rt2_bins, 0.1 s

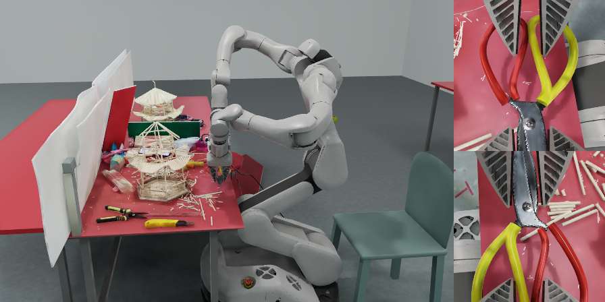R 390 12 92, 4 34 -94, 99 -10 0, 23. L 398 112 85, -4 -47 -88, -100 8 0, 28. Camera 539 1788 822, -10 -93 -34, -99 10 0

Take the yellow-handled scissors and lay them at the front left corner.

0 128 128 128 128 128 128 173 127 128 128 128 128 128 255
